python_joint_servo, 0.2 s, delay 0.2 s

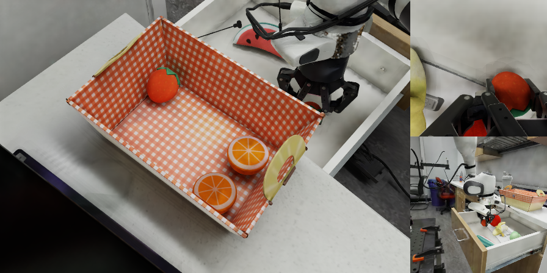R joints -2 32 13 -134 28 173 -46, 513 102 -131, 10 19 -98, -47 87 12, 40. Camera 921 239 519, -32 -32 -89, -74 67 2
arm.servo_j([-0.028, 0.552, 0.219, -2.341, 0.483, 3.011, -0.807])
arm.gripper.move(0.040)

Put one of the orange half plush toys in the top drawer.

arm.servo_j([-0.048, 0.534, 0.239, -2.353, 0.486, 3.010, -0.827])
arm.gripper.move(0.063)
